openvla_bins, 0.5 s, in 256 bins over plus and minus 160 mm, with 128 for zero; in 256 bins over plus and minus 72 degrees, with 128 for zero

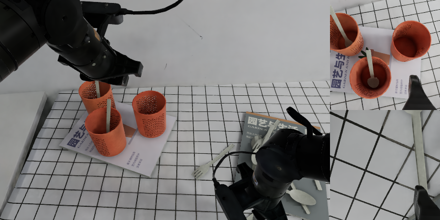R 189 215 511, 7 67 74, -36 -67 65, 18. L -96 -65 469, 17 19 97, 96 18 -20, 27. Camera 580, -4 -67 -74

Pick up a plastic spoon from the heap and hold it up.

154 103 130 144 197 197 43 128 128 128 128 128 128 70
